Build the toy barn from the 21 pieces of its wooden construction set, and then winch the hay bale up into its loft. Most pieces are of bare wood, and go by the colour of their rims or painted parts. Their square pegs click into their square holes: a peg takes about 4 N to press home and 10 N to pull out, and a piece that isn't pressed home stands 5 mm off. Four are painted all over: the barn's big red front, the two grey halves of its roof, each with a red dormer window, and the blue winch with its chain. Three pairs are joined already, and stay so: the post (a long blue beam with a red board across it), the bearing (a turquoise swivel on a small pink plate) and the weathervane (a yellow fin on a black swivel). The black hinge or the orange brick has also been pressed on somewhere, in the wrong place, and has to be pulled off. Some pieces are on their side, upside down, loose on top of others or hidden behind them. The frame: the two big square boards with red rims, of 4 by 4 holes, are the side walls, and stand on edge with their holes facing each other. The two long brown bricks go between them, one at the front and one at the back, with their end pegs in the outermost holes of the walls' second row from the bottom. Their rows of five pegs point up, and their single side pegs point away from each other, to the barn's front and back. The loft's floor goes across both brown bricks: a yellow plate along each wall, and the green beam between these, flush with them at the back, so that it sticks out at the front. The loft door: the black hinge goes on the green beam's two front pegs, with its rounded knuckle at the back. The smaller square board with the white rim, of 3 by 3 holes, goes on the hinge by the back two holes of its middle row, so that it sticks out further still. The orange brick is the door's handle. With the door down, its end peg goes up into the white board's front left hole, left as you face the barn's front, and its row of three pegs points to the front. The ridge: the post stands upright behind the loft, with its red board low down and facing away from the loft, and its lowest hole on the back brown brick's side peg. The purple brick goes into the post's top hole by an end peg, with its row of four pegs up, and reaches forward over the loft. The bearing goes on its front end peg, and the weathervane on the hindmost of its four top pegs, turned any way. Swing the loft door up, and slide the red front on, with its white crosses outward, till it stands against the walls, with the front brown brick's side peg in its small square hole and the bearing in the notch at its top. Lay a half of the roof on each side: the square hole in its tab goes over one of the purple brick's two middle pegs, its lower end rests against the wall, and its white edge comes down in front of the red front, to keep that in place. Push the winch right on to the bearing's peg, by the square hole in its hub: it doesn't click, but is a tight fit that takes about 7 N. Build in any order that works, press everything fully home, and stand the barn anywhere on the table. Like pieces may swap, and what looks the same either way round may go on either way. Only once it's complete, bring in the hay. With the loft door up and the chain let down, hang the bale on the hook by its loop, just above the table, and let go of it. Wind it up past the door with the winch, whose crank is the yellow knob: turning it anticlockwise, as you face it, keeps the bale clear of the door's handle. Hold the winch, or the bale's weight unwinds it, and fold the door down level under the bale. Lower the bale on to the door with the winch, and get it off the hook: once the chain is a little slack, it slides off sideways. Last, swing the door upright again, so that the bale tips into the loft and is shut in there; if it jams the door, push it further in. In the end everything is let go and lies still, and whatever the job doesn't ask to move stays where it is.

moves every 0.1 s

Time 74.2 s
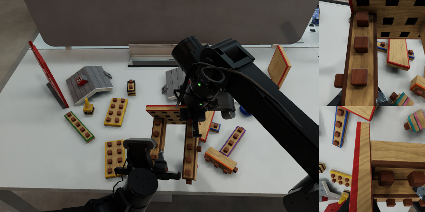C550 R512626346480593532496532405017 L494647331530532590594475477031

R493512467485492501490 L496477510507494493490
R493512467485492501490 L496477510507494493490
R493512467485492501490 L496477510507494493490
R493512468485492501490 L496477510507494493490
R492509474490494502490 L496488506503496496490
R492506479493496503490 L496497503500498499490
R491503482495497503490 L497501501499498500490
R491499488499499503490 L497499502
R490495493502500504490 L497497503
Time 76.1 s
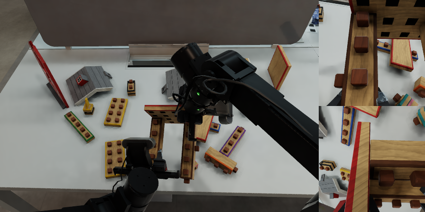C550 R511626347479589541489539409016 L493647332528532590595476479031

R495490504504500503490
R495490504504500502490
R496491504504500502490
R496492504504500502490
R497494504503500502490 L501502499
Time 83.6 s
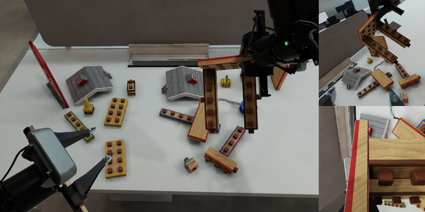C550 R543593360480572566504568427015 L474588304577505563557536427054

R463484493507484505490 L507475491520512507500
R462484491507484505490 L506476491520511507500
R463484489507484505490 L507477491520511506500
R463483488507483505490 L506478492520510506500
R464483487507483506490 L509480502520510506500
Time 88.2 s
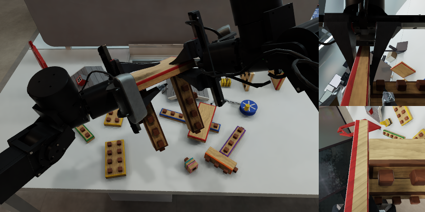C550 R503580341429552547530583454015 L500579335592491538529582450042

L499500503
L499500502
L499501502
L499501502
hold
hold
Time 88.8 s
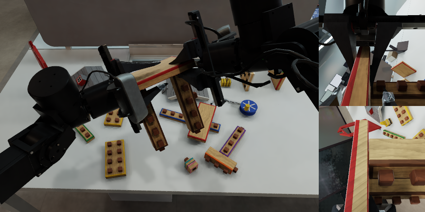C550 R503580341429552548530584454015 L500579336592490538529582451042

L500501501500500500460
L500501501500500500460
L500500501500500500474
L500500501500500500486
L500501501500500500485
L499500501500500500485
L499500500
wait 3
R500500499500500500525
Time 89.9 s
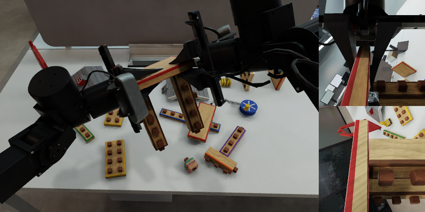C550 R502580341428551547530584454018 L500579336592491539529582451015

R500500499500500500525
R501501500500500499518
R505505504500503498500 L501493497
R505506504499503497500 L501491496503501499490
R504504504500502498500 L501492497503501499490
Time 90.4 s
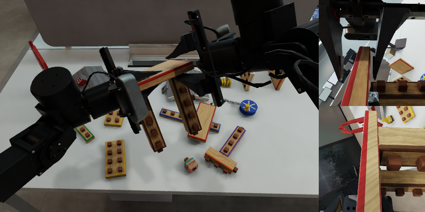C550 R502579340427550547529584455038 L499581337592493540528581449015

R502503502 L501493497
R509497496 L500494498
R517489490 L500496499
R522483485 L500498499
R521481482
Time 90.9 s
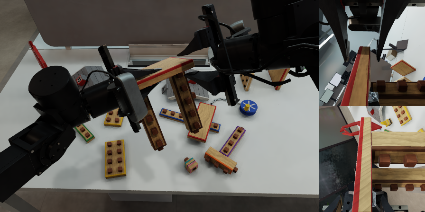C550 R508575337429551548529584455038 L499580337592491539529582451015

R520483482
R520485483
R512491488
R504498493
R499502497
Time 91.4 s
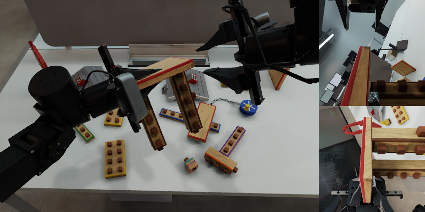C550 R515570333429551548529584455038 L499580336592491539529582451015

R499501498
R499500498
R499500498
hold
hold
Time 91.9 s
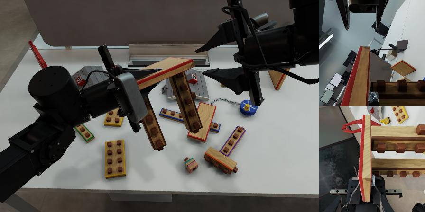C550 R515570333428551547530584455038 L499580336592491539529582451015

hold
R502504511502501498508 L494503503498498501490
R504508523505501496508 L487506506496497501490
R506512534509501495500 L483510506494496502490
R508513539511502494500 L482514506493496502490
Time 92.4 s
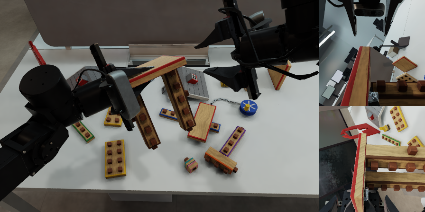C550 R516574340431552550534585459046 L495580338590492542530582451015

R507509535511502495500 L485515504492497502490
R509510534511501494500 L483516504491497501490
R511511535512501494500 L481516504491496501490
R512513537512502494500 L479517504491496501490
R513513537512502493500 L479518503490496501490
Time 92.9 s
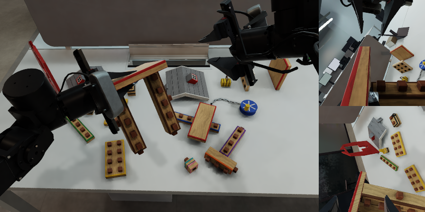C550 R521581356436549558541587472046 L485584340587497549533577446015

R515513536512502493500 L478518502489496501490
R516514535512502492500 L478518501489496500490
R518514533512502492500 L478519500489495500490
R519514533512502492500 L479520500489496500490
R519514532512502492500 L479519499489496500490
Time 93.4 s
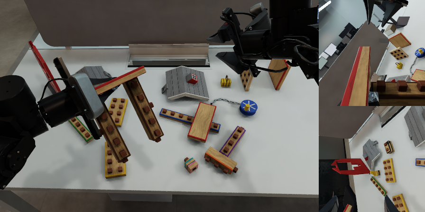C550 R529589371443547567551585484046 L474589340583504556538571440015

R520515530511502492500 L479520498489496499490
R522515529511502491500 L480520497489496499490
R523515529511503491500 L481520497488496499490
R524515528511503491500 L481519496488496498490
R525516526511502490500 L481520495488496498490
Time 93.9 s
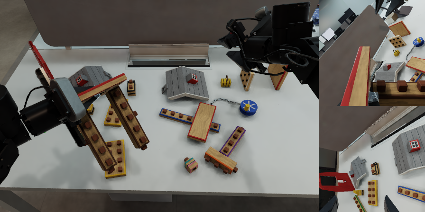C550 R540599383450545574562579494046 L464594339577509563544563436015

R526516525511502490500 L482520494489496498490
R526516523510503490500 L483520493489496497490
R527516522510503490500 L483520493488496496490
R528516521510503489500 L483520493488496496490
R530517520510503489500 L484520492489496496490
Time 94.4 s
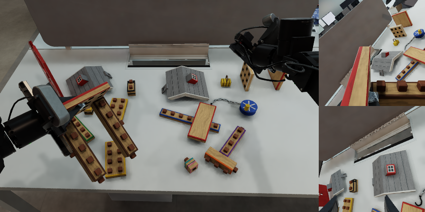C550 R552609392459542581573568501046 L454599336572514568552554434015

R530517518510503489500 L485520491489497496490
R530516517510503489500 L486520491489497496490
R531516515509503488500 L487520491488497495490
R532516513509504488500 L488520490488497495490
R532517512509504488500 L488520490488497495490
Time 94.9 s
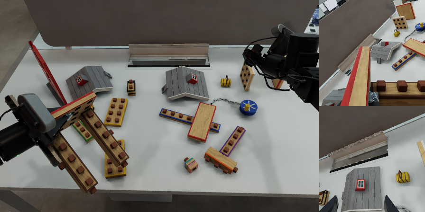C550 R567619397469539587584554506046 L447604333566518573560545434015

R532517510509504488500 L488520489489497494490
R533517508508504488500 L489520489489496494490
R533516507508504487500 L490520489489497493490
R534516505508504487500 L491519488489497493490
R534516503507504487500 L491520488489497493490
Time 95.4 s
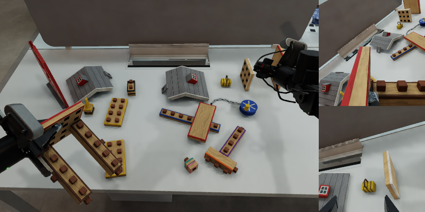C550 R582630399480535591593537506046 L440609329560522577568536436015

R534515502507504487500 L493519488489497492490
R534516501507504486500 L493520488489497492490
R534517500507504486500 L493519487489497492490
R534516499506505486500 L494519487489497491490
R531516508505505488500 L496519487489497491490
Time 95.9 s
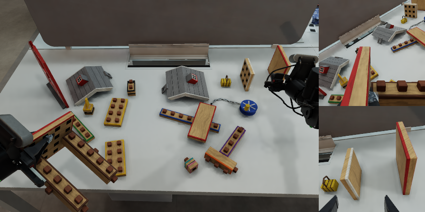C550 R597640398492532594598517503046 L434613325554525580576525440015

R527516517505504490500 L496519487490497490490
R525517520504503492500 L496519487490497490490
R524516521504503493500 L497518488490497490490
R523514520504503494500 L499517488491498490490
R519513517503502495500 L500516489492499490490
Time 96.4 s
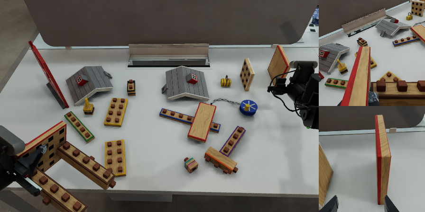C550 R608651406498530595600506500046 L430618320549527583583515446015

R515509514503502495500 L501515490492500491490
R512505512503502496500 L502514491492500491490
R509503511503502497500 L503513491493500491490
R508502510502502498500 L504512492494500492490
R507501509502502499500 L504511493494501492490
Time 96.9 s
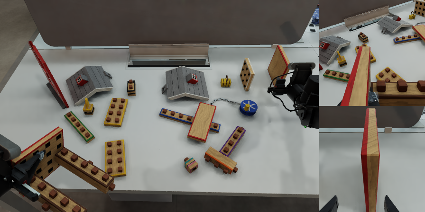C550 R611656411500529596600502500046 L428620318546528584586509450015

R507500507 L504511494494501492490
R507501506 L504511494494501492490
R507502507502502499500 L505511493494501492490
R506502507 L505510493494501492490
R505500505 L505510494495502492490
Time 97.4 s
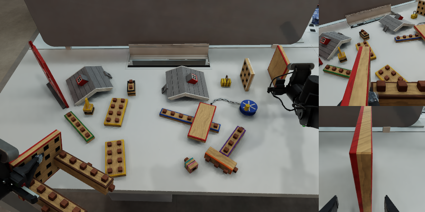C550 R613658414500528596600501499046 L427621317545529585587506452015

R504496503 L506509496495502493490
R504495502 L507508497496503494490
R503496502 L506507497496503494490
R503496502 L506507497496502494490
R503497501 L506505497497502495490
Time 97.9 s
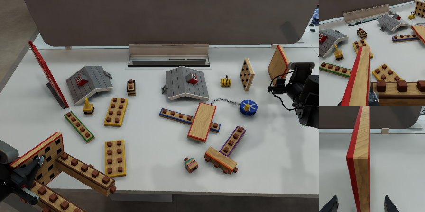C550 R613657414501527596600501498046 L428623316546529584587501451015

R501498500 L503503498498501497490
L502501499
hold
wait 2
R500502509
R501504516
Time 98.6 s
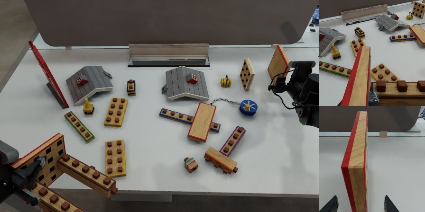C550 R615657417502526597600500498046 L429623316547529583587499451015

R501507516
R499507509
R498505508498500500500
R499504509
R499505508
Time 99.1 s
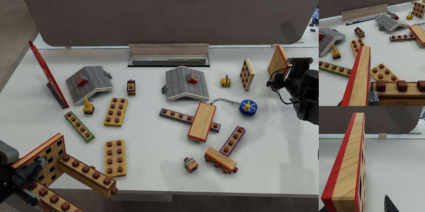C550 R615658422503526597600500497046 L429623316547529583587499451015

R499506507
R499505507
R499504507
R499504507
R498504504
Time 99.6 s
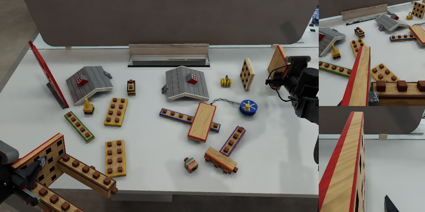C550 R616659425503526596600500497046 L429623316547529583587499451015

R498504501
R499503500
R499502500
R499502500
hold
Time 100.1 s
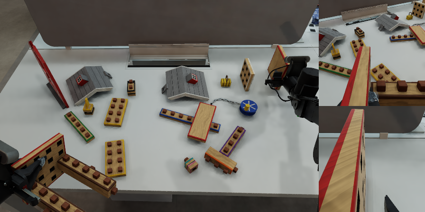C550 R615660425503527596600500497046 L429623316547529583587499451015

R499501500500500500460
R499501500500500499460
R500500500500500499470
R501500500500500500486
R501500500500500500486
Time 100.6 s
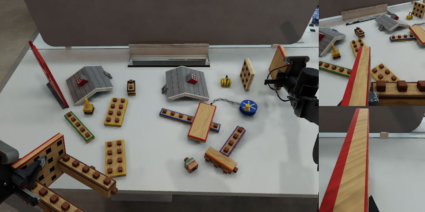C550 R615660425503527596600500497015 L429623316547529583587499451015

R500500500500500500486
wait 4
L500496510498499496490
L500491520496498491490
L499486532496497488490
L500484537496496487490
L499487529498496490490
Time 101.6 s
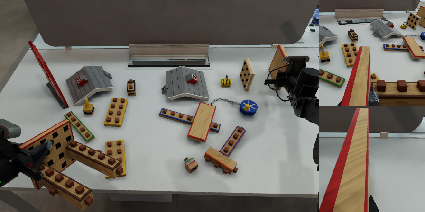C550 R615660425503527596600500497015 L431621326553528580585479451015

L503487529498496490490
L507487534497497487490
L505488530499497489490
L507487529499497489490
L512487533498497487490
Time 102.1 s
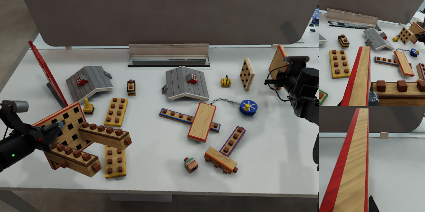C550 R615660425503527596600500497015 L437618339558523578578458454015

L510488529499497489490
L511488528499497489490
L515487530499497487490
L512488526500497489490
L515488525499497488490
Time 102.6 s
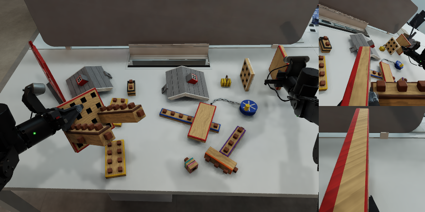C550 R615660425503527596600500497015 L446617350564517575567439457015

L519488527499497486490
L516488523500497489490
L517488521500498488490
L522488523499498486490
L516489520499497489490
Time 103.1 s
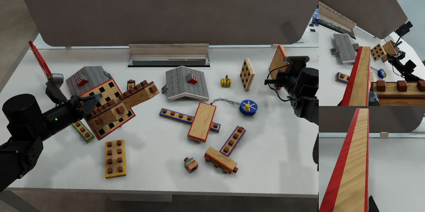C550 R615660425503527596600500497015 L458617359568511572552423462015

L518488518499498488490
L523488520499498485490
L518489516500498488490
L520489513500499487490
L524488515499499485490
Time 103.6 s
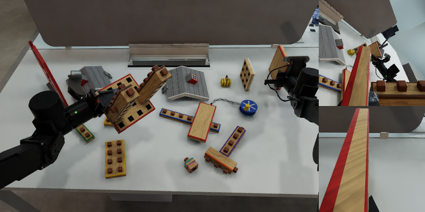C550 R615660425503527596600500497015 L470618364572504569535412468015

L518489513500498488490
L520489510499499487490
L525488511499499485490
L517488510500498488490
L520489506499499487490
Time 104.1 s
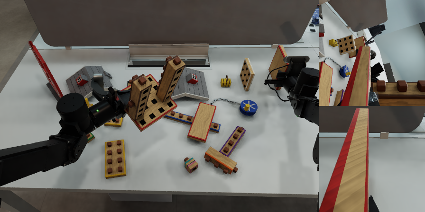C550 R615660425503527596600500497015 L484620365577497564516404476015

L524489507498500484490
L516490507500498488490
L515489503500499489490
L515487504500499488490
L515489505499498487490
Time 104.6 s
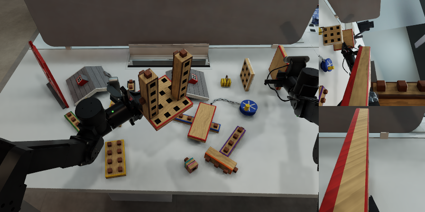C550 R615660425503527596600500497015 L495622365579490560499401485015

L509489503501498491490
L505487503502497492490
L504486504502497492490
L503487505502496492490
L503488504502496493490
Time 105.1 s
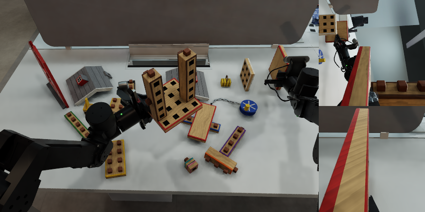C550 R615660425503527596600500497015 L500623364580486558490401491015

L502487504502496494490
L501487505503496494490
L501487505503496494490
L500488505503496494490
L498486505503495495490
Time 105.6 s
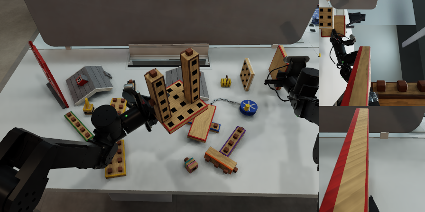C550 R615660425503527596600500497015 L504624363581484556485401494015

L495485506504494496490
L494485507504494497490
L493485507505494497490
L494486506505495497490
L494486506505495497490
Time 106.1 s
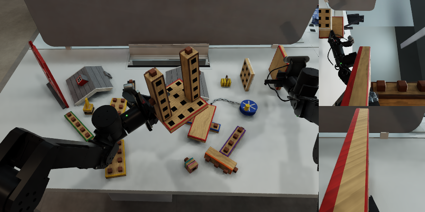C550 R615660425503527596600500497015 L504622364580482557484402492015

L496489504503496498490
L497493503502497499490
L498496501
L499497500
L500497500
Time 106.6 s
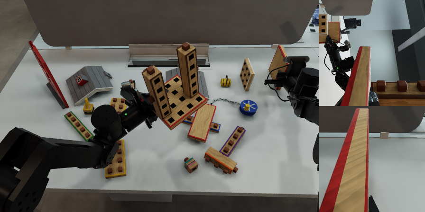C550 R615660425503527596600500497015 L503621365578480560483402490015

L500498500
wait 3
R497489502
R494478503500499501490
R484464503500498504490
R473450504502497506490
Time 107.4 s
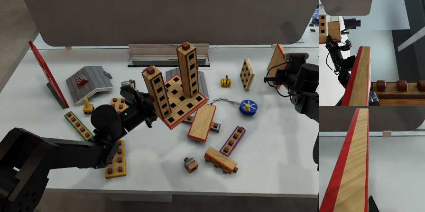C550 R612656426501531595600503498015 L503620365578480560483402490015

R461442505505496508490
R455444504505495510490
R454451501504495512490
R454453498503495513490
R455451496503494513490
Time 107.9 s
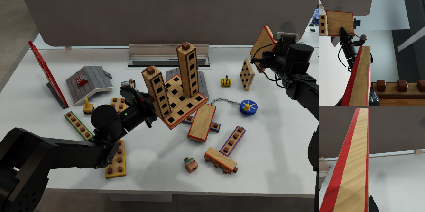C550 R591637427490527596598519505015 L503620365578480560483402490015

R454450495503494513490
R454450492503494513490
R454451490502494513490
R454452487502494513490
R455452485502494513490
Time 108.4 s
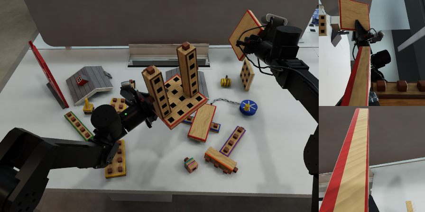C550 R569619424477524594592538513015 L503620365578480560483402490015

R455452483501494513490
R456453481501494513490
R457453478500494513490
R458453476500494514490
R459454474500494514490
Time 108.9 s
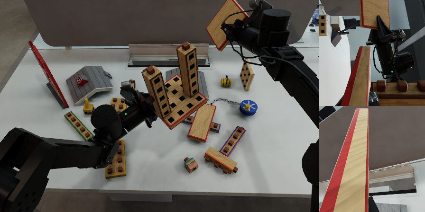C550 R549602415464521591581556519015 L503620365578480560483402490015

R460454472500493513490
R461455470499493513490
R462455468499493513490
R464456466498493513490
R465457464497493513490
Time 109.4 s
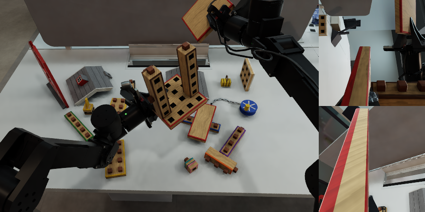C550 R530586402452517586566572523015 L503620365578480560483402490015

R467457462497493514490
R468459460497493514490
R469459458497493513490
R471461457496492513490
R473462455495492513490
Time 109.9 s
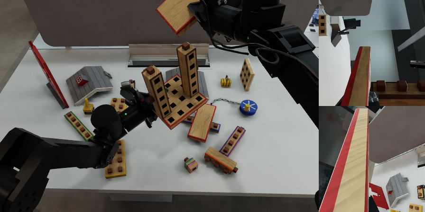C550 R514570384440513579548585523015 L503620365578480560483402490015

R476462454495492513490
R480466458495493511490
R484471462496494510490
R487476466496495509490
R487485465495494509490
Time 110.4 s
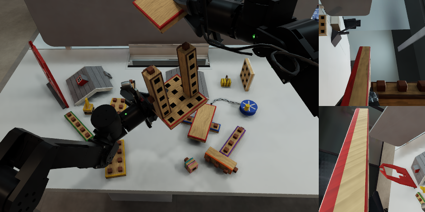C550 R505559366431510571532593518015 L503620365578480560483402490015

R486493463495494510490
R486496465495494510490
R489504471497495509490
R495511478499496507490
R496513483500496506490
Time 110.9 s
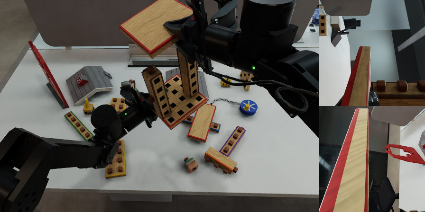C550 R500566353425510565521597510015 L503620365578480560483402490015

R496508486501497506490
R498503489503498505490
R500501492503498504490
R501500494503499503490
R500499494503499503490
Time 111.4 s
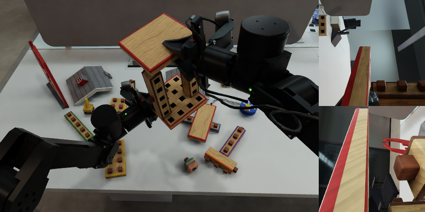C550 R499573350423509563518598508015 L503620365578480560483402490015

R501498495503499503490
R500497496503499503490
R500497496503499502490
R501497495503499502490
R501495495503499502490
